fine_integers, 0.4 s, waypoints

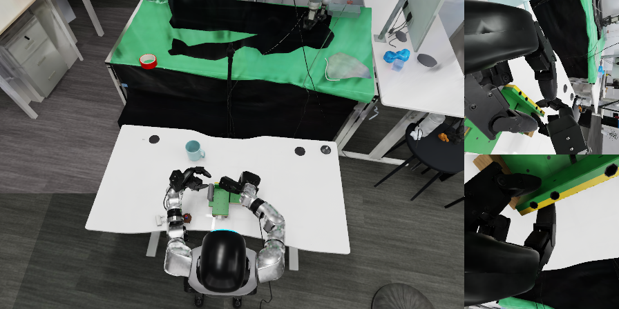R 386 -45 88, -1 32 -95, 100 -2 -1, 16, tips -9 73 130, -7 99 128, -48 45 63. L 356 95 197, -18 -98 -7, -98 18 -8, 31, tips 5 -69 132, 6 -104 130, -40 -46 63. Camera -133 -16 1255, 51 1 -86, 5 -100 2
38643,-4516,8750,-20669,-20155,-3229,1610,-865,7299,12957,-688,9900,12773,-4769,4542,6254,35593,9469,19713,10767,-14031,11084,3109,497,-6860,13158,578,-10422,13034,-4001,-4607,6299

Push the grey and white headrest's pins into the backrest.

38495,-4494,8570,-20637,-20048,-3096,5234,-1076,5792,13244,-998,11052,13030,-4769,4542,6251,35594,9464,19689,10785,-14017,11084,3729,498,-6873,13156,594,-10360,13018,-4001,-4607,6296
